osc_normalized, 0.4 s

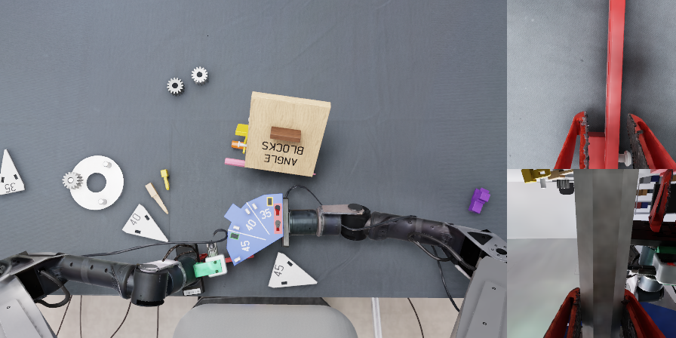R 263 12 105, 2 100 3, -100 2 0, 24. L 164 134 27, 5 -32 -94, -99 -17 1, 29. Camera 279 0 995, 11 1 -99, -2 -100 -1

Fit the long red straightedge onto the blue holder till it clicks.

[0.000, 0.000, 0.000, 0.000, 0.000, 0.000, 1.00, 0.000, 0.000, -0.006, 0.000, 0.000, 0.000, 0.43]
